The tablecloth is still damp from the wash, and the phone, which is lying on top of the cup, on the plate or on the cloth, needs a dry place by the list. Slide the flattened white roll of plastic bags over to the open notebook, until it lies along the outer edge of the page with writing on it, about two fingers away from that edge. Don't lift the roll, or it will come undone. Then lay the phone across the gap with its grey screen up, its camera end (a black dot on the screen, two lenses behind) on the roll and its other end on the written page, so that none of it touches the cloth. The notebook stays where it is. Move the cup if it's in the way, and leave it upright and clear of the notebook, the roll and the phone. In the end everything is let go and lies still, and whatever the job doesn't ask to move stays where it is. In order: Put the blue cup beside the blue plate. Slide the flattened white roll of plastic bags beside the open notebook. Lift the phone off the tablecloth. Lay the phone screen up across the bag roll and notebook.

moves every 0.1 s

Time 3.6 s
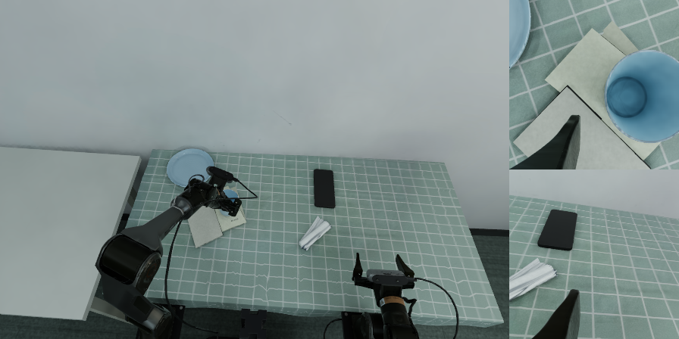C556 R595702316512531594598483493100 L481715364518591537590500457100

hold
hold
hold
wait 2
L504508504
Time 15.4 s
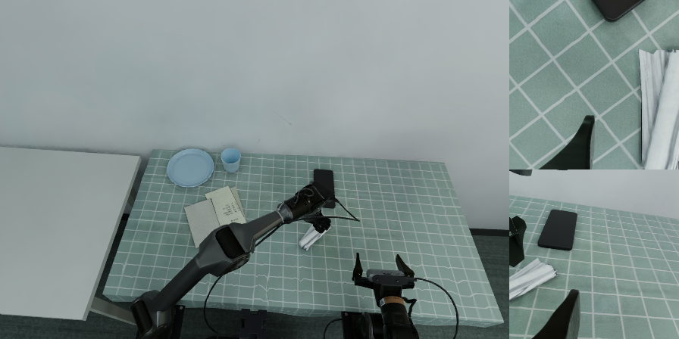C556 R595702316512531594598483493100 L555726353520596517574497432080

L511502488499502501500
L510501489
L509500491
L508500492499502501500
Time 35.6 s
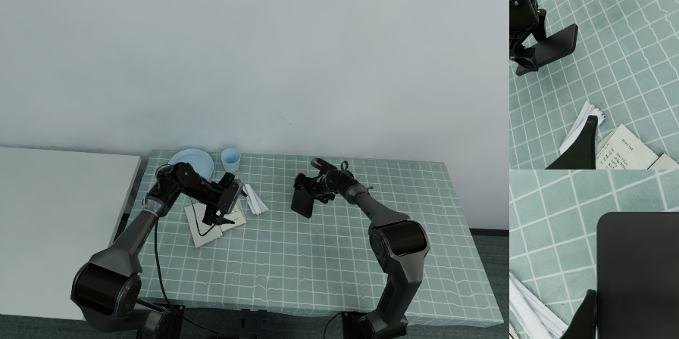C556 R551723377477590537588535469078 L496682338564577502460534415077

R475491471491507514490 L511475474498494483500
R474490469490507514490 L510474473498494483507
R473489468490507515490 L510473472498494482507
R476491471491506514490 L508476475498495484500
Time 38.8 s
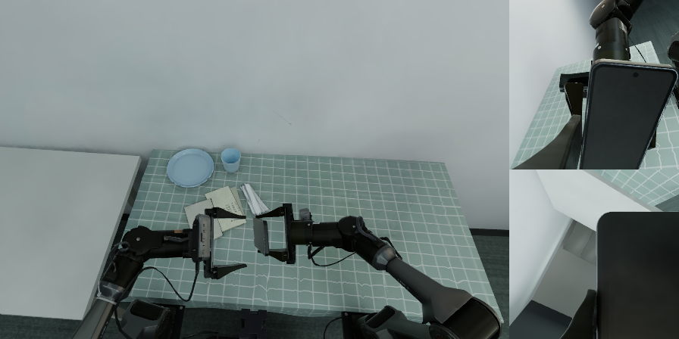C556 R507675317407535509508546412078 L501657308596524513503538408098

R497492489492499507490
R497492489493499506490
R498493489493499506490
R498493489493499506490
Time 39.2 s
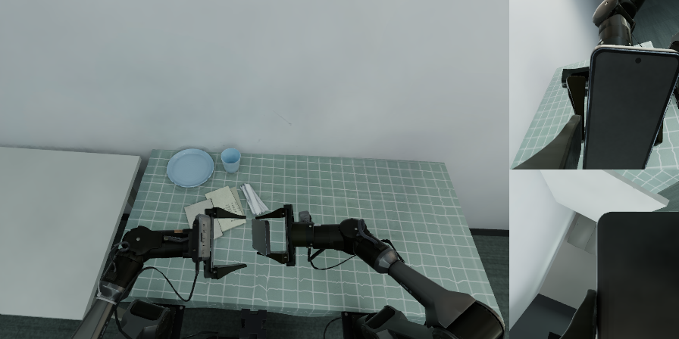C556 R507672315405531509506543410078 L501657308596524513503538408098

R498494490494499506490
R498497492495499504490
R498498494496498503490
R499499495496498503490
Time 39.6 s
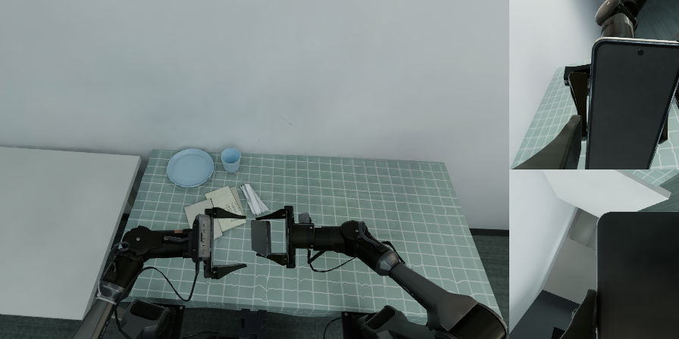C556 R507671314405529508505542409078 L501657308596524513503538408098

R499500495496498502490
R499500496496499502490
R499501497497499502490
hold
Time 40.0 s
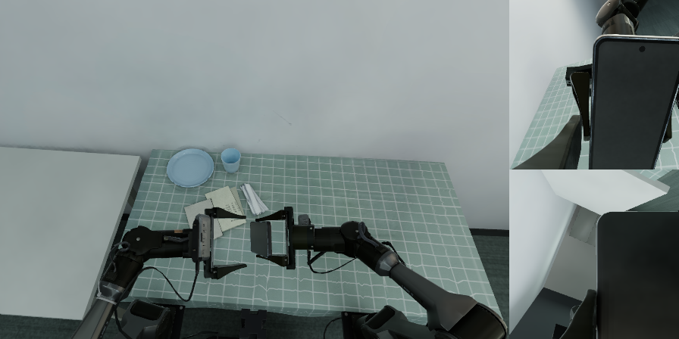C556 R506671313404527507505540408078 L501657308596524513503538408098

hold
hold
R500502501
R500502501
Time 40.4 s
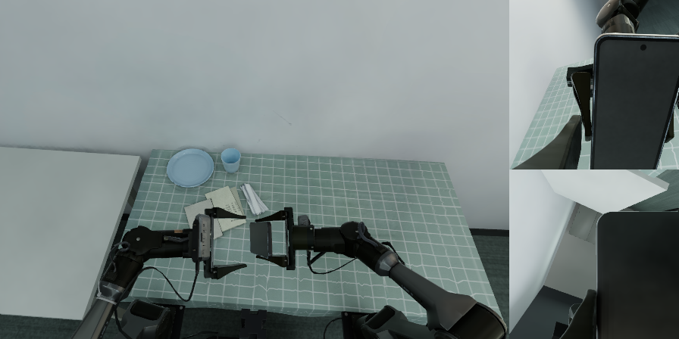C556 R506671313404526506505539408078 L501657308596524513503538408098

hold
hold
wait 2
L506505503
L512509506
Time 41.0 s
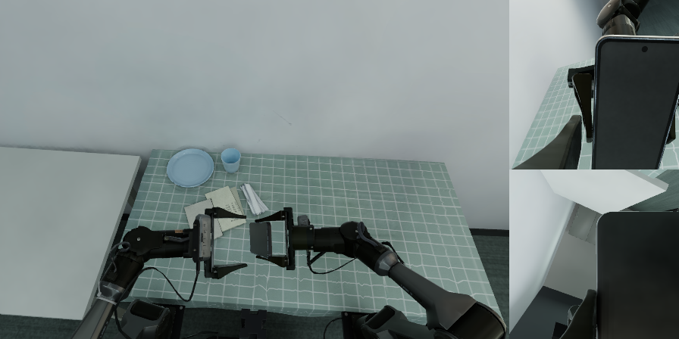C556 R506671313404526506505539408078 L501657308596524514503539408098

L511508505
L512509507
L512510507
L513510506
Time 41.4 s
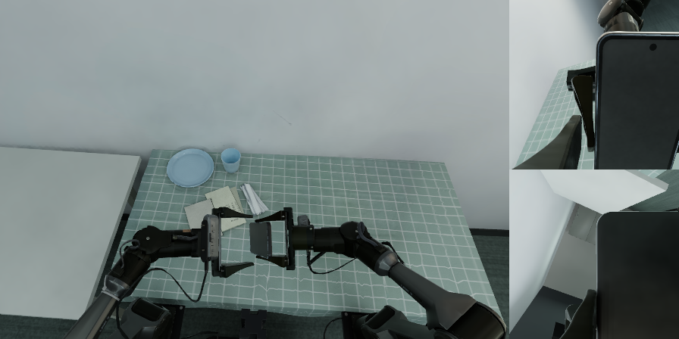C556 R506671313404526506505539408078 L505659309596524514503540409098

L511509506
L509507504
L508505503
L509505502
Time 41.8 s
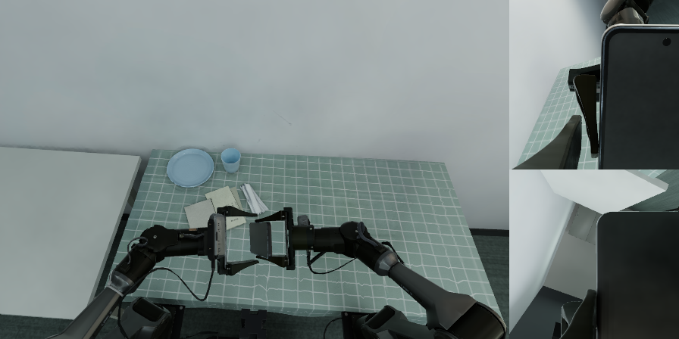C556 R506671313404526506505539408078 L507660311596524515504541409098

L510505502
L510505502
L507504501499501501495
L504503501499501501495
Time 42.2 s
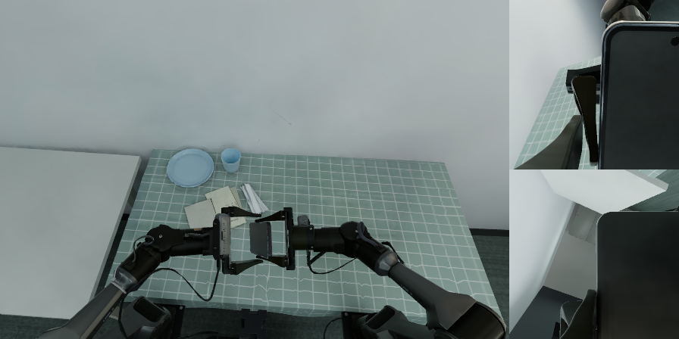C556 R506671313404526506505539408078 L510662311596524515504540409096

L503502500499501500492
L502501500499501500492
L502501500499501500492
L502501500499501501492
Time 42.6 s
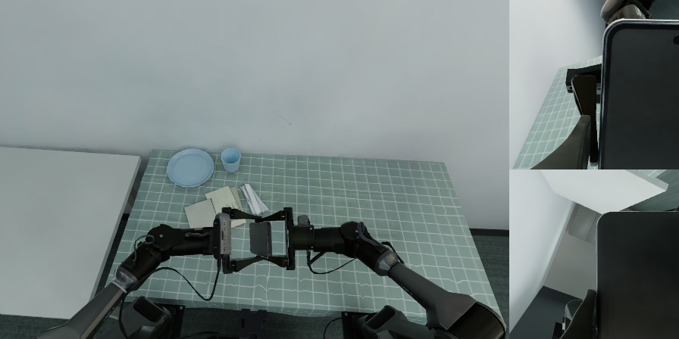C556 R506671313404526506505539408078 L510662311596524515504540408084

L502501499500501501492
L501500499500501500492
L501499500500501500492
L500499501501500500492
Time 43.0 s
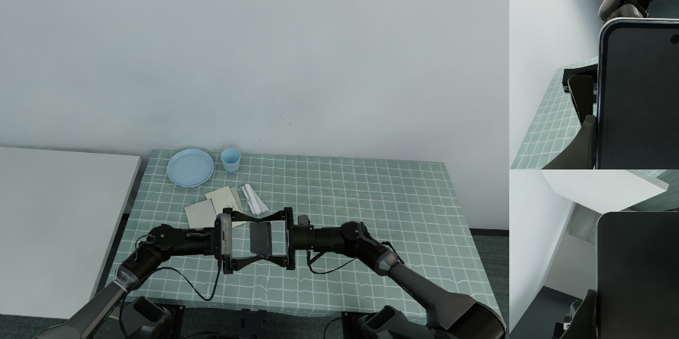C556 R506671313404526506505539408078 L510662311596524514503539408078

L500499501500500500495
L500499500500500500495
L500499500500500500506
hold
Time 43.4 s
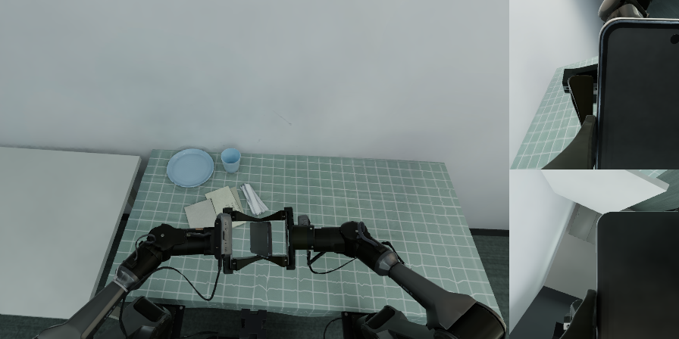C556 R506671313404526506505539408078 L511662311596525514503539408078

hold
hold
R500500500500500500522 L500499500500500500490
R500500500500500500522
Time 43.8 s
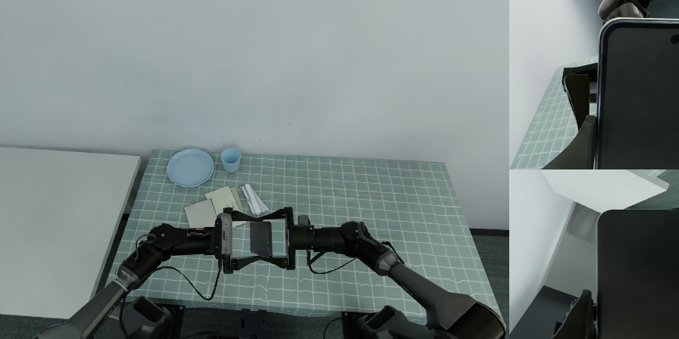C556 R506671313404526506505539408085 L511662311596525513503539408078

R500500500500500499514
L500498500
L500497499
L500497499
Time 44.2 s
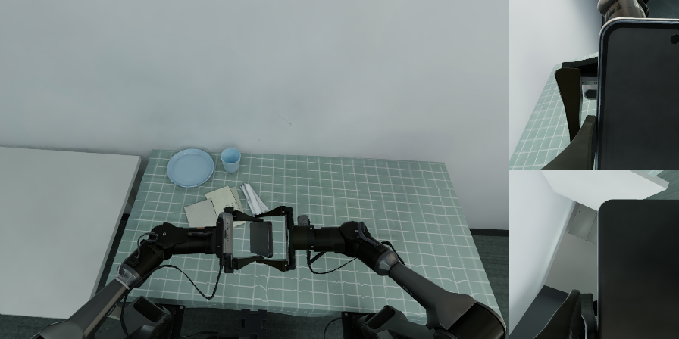C556 R506670313404526505505538408099 L511664312596526513502538408078

L500497499
R510503503 L500497500
R521505504 L500497499
R531507511501504499500 L502500503499501502490
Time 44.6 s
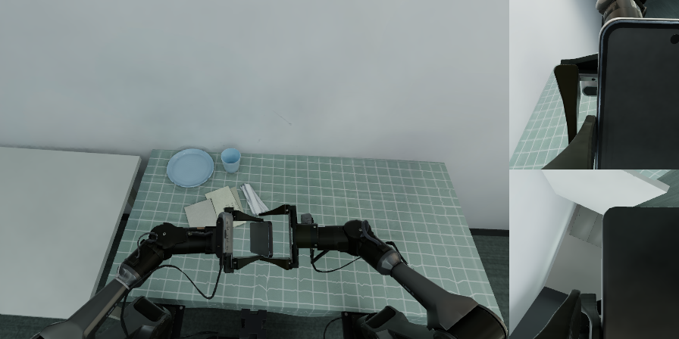C556 R509671314404526506505539408099 L511664312596526513502538408078

R536509515502507497500 L504503508496501504490
R532508514502507497500 L505505509495501505490
R530507518503509495500 L506513513493502509490
R531507522503511495500 L506517516491502511490
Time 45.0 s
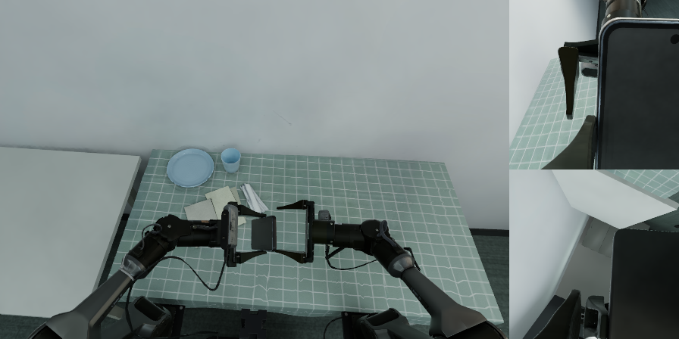C556 R519672320406529516498541409099 L512663315595530512500535406078

R530507523502512494500 L506517517490502512490
R531507525502514494500 L506520519489501513490
R532507527503515494500 L505523521489500514490
R531506528503515494500 L504524520490500514490
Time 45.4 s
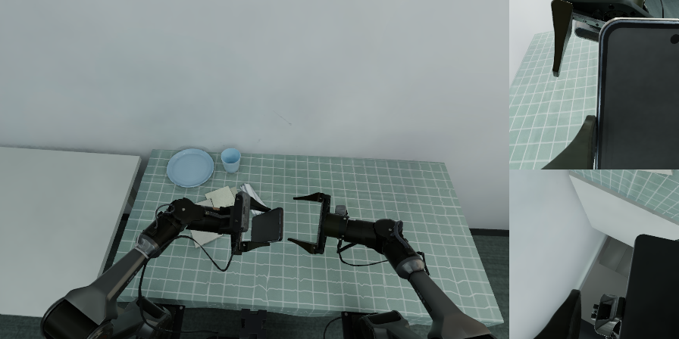C556 R530674329412535532486546412099 L515669322589545506495523403078

R532506529503516494500 L502526521490499514490
R533506531504516494500 L501527523490499515490
R531504529504515494500 L500526522490499514490
R532503531505515494500 L498530524490498516490
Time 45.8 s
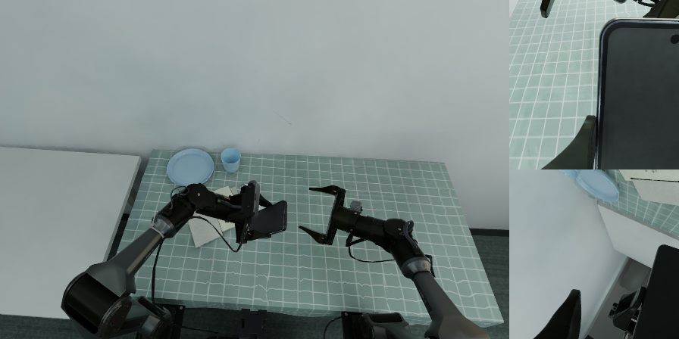C556 R540675338420538547475549417099 L516676329581558501493511401078

R534503532505516493500 L497533527489497517490
R527503526504513494500 L496527521491497514490
R516504516502508496500 L495529522492496515490
R508504508501503498500 L493532524492495516490
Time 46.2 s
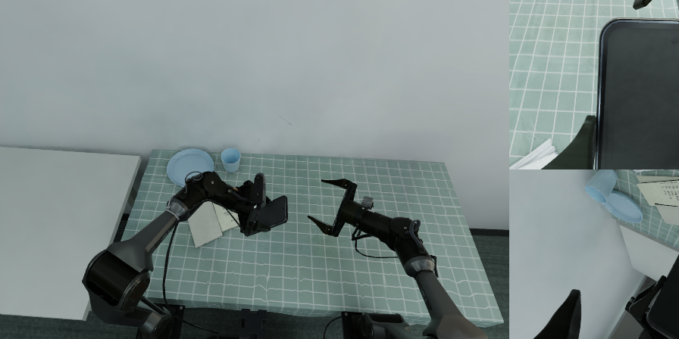C556 R547676345428540557468553422099 L516684337571570498497500400078

R505503504 L494528522493496514490
R504503503 L491530523493495515490
R502502503 L490532525493494516490
R502502502 L490528522494495515490
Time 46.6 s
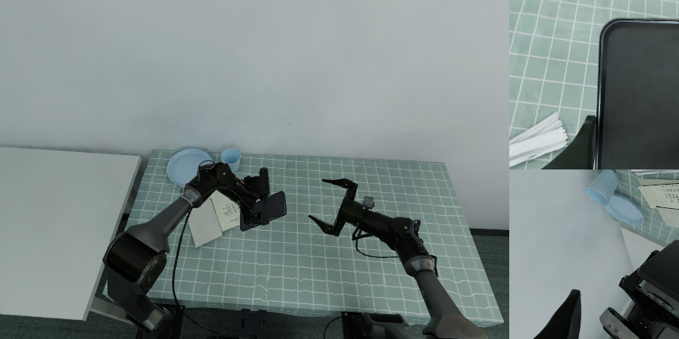C556 R547676345429540557468554422099 L515693345560580496503492400078

R502502502 L488531523495494515490
R501501501 L487533524495494516490
L488530522496494515490
L485532523496494516490
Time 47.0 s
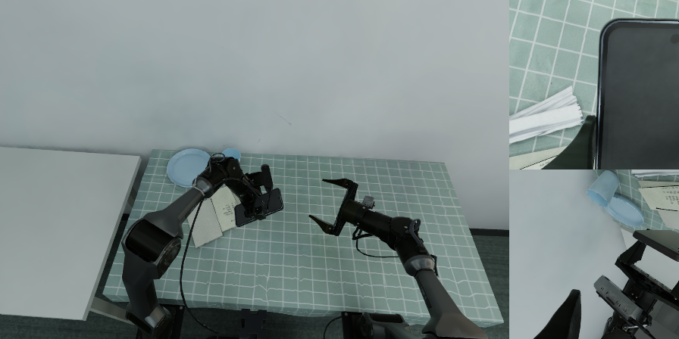C556 R548676345429541558468554422099 L512703353547588495512488401078

L483533524496493517490
L484530522497493515490
L483531522497493516490
L481533523498492516490
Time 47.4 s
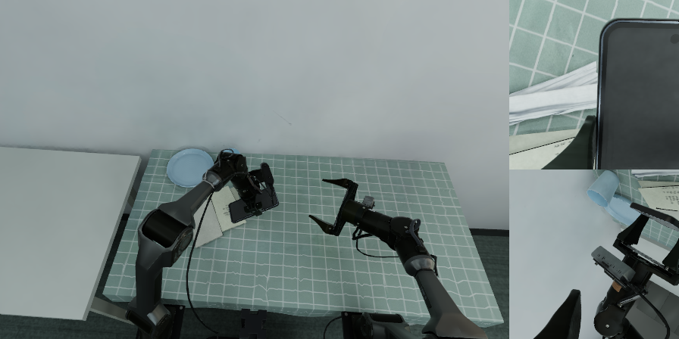C556 R548676345429541558468554422099 L508712360533594495522487403078

L482530522499493515490
L480531522499492516490
L479532523499492517490
L479529521500493516490
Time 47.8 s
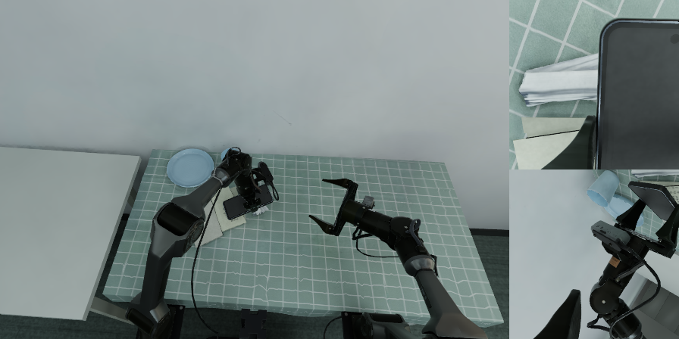C556 R548676345429541558468554422099 L504723368518598496533490406078

L479528519501493515490
L481525517501494513490
L482522516501494512490
L485517512501496510490
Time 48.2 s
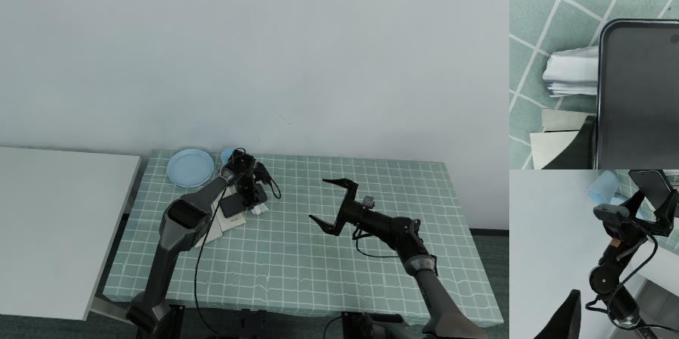C556 R548676345429541558468554422099 L500731373506600497541495409078

L487515508501498508490
L489514506501499507490
L491513505501499506490
L492510505501500505490
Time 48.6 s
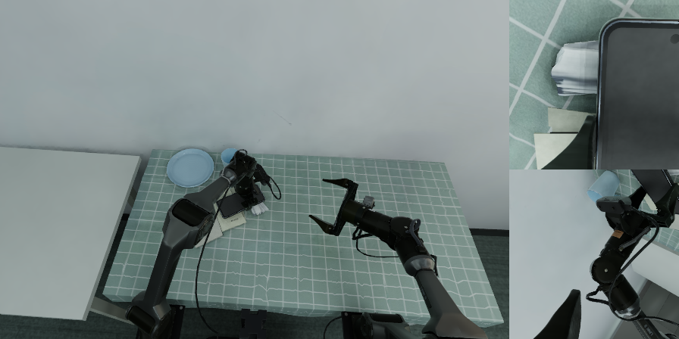C556 R548676346429541558468554422099 L498735375501600497544496410078

L493509505502500504490
L494509504502501503490
L495510503502501502490
L495512502
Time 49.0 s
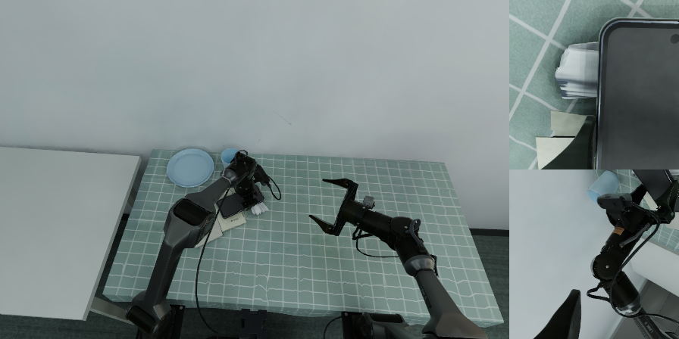C556 R548676346429541558468554422099 L497736375501600497545497411078

L494511501
L494509500500501503490
L494508500500502503490
L495508499500502503490
L494508499500502503490
L494508500500501503490
L494507500
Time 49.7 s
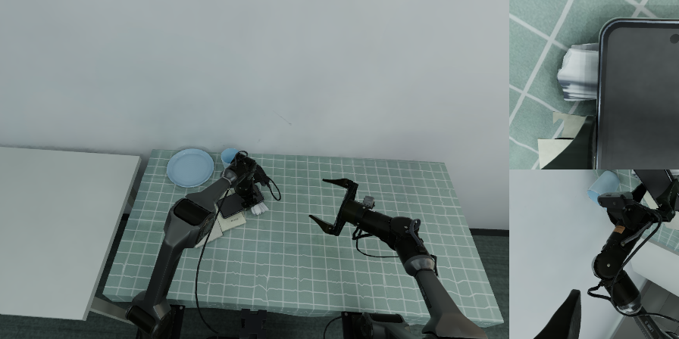C556 R548676346429541558468554422099 L497737376500600499544499410078

L496506499
L498505499
L499504499
L498504499
L498503499
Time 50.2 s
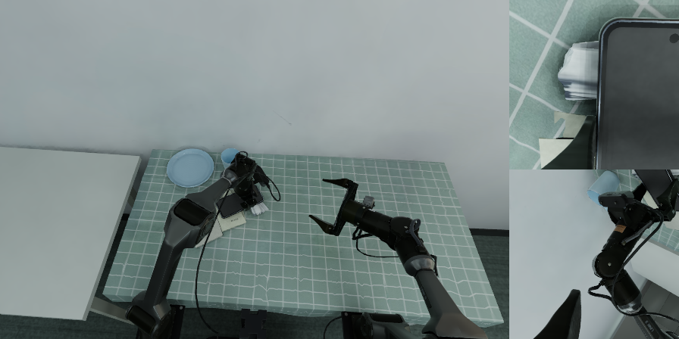C556 R548676346429541558468554422099 L497738376499600499544499410078

L499503499
L499503499
L500502499
L499501499
L499501499
L500501499
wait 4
L500501499499500500522
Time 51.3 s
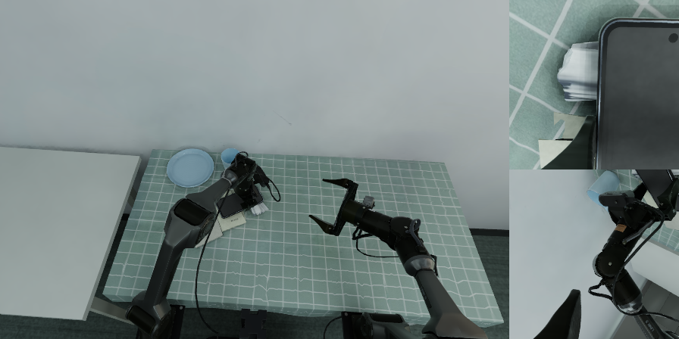C556 R548676346429541558468554422099 L497738376499600499544499410081

L500501499499500500522
L500499500500500500515
L502493502
L502494502
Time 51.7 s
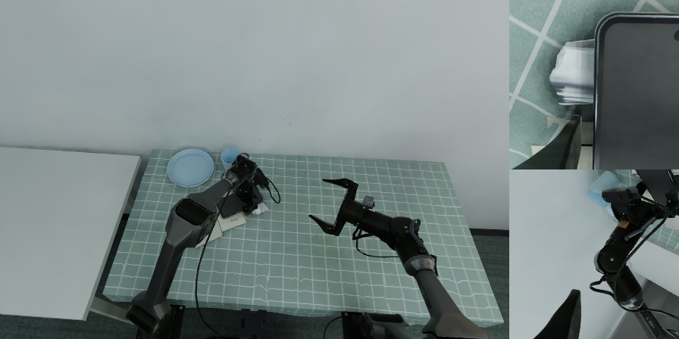C556 R548676346429541558468554422099 L496740375498600497544498410098

L501494502
L501494501
L501488501
L501481501
L501474501
L501468501
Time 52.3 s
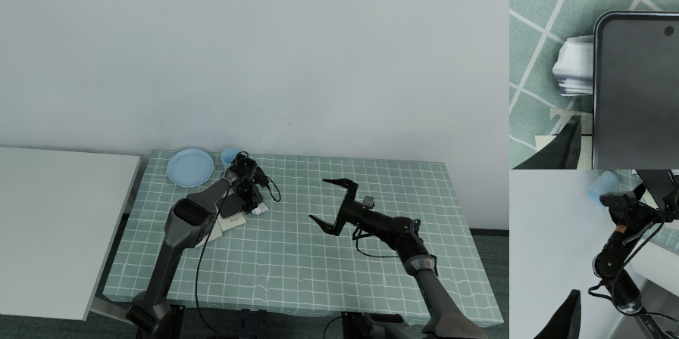C556 R548676346429541558468554422099 L496736375498600497544498410099

L493467500
L484469498
L472474496
L462480493
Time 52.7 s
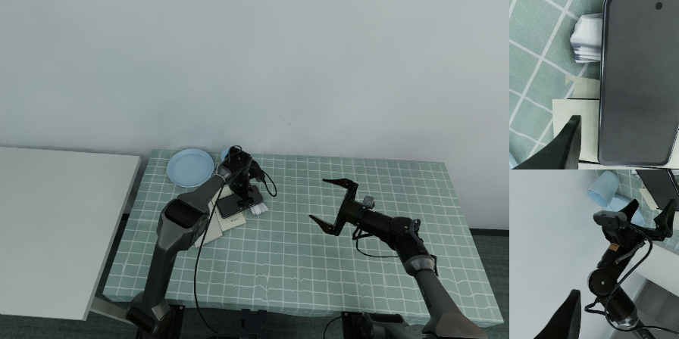C556 R548676346429541558468554422099 L491728374498600498544499410099

L461485493
L461487493
L463488495
L466489495
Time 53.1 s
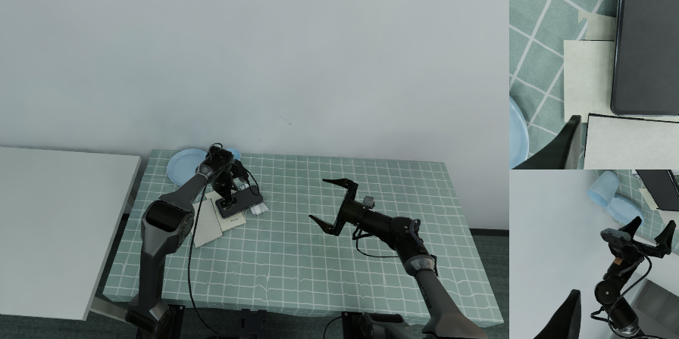C556 R548676346429541558468554422099 L478724371498600496544498410099

L474491497
L479492498
L482493499
L483494499
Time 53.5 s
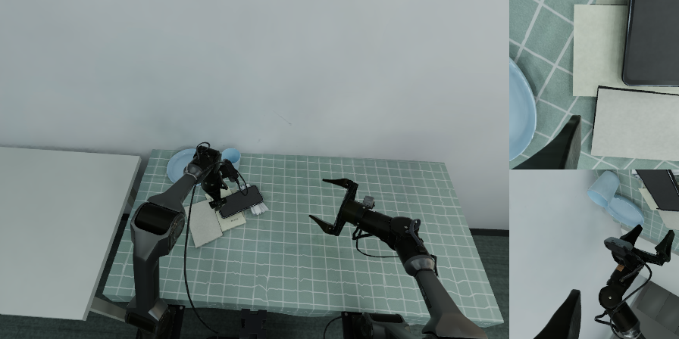C556 R548676346429541558468554422099 L470722370499600497544498410099

L486494499
L488495500
L490495500
L491495500
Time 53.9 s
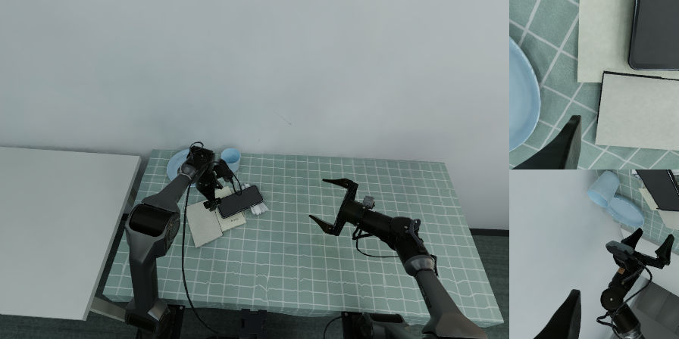C556 R548676346429541558468554422099 L466721369499600497544497410099

L491495500
L491495500
L493496501
L496496501
